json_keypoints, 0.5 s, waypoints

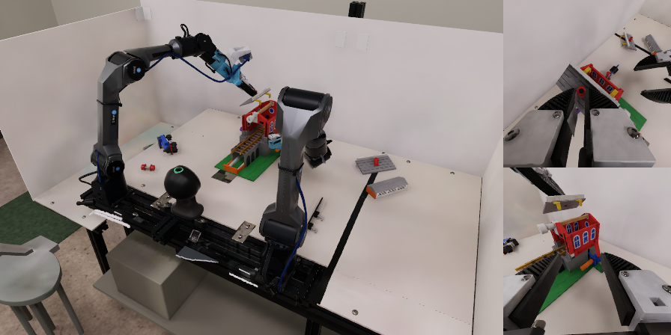R 394 -106 269, 68 69 -26, 71 -70 0, 70. L 477 65 352, 48 -52 -71, -73 -68 0, 14. Camera -543 -509 840, 71 40 -57, 49 -87 0
{"right": {"points": [312.4, -188.1, 300.4, 361.6, -73.9, 269.1, 426.0, -137.4, 269.3]}, "left": {"points": [418.9, 127.4, 436.8, 464.4, 53.8, 351.9, 489.4, 77.0, 352.1]}}

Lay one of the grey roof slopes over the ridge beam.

{"right": {"points": [312.2, -188.0, 300.3, 361.4, -73.8, 268.9, 425.7, -137.0, 269.1]}, "left": {"points": [417.6, 127.3, 414.2, 467.0, 57.4, 329.6, 481.9, 70.8, 329.6]}}
